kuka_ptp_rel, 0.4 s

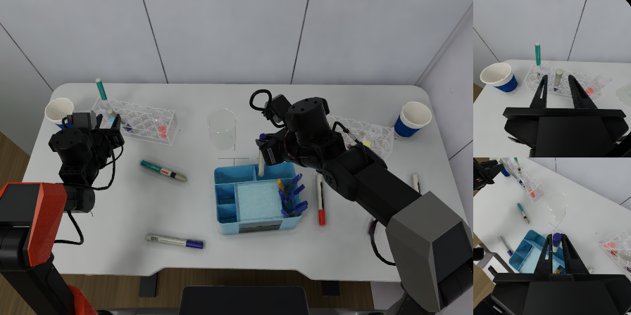R joints 32 110 -87 19 10 2, 376 -54 203, 54 55 -63, 63 -77 -12, 15. L joints 1 113 -41 -58 -3 -3, 475 326 135, 98 -2 -21, -1 -100 4, 38. Camera 5 -5 853, 45 1 -89, 1 -100 -1

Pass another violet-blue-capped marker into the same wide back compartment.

R: PTP_REL {A1 1.30, A2 0.29, A3 14.69, A4 -15.75, A5 -1.03, A6 0.50}
R: GRIP(0.0)
L: PTP_REL {A1 -0.07, A2 2.45, A3 -2.95, A4 0.26, A5 0.31, A6 -0.03}
L: GRIP(0.0)
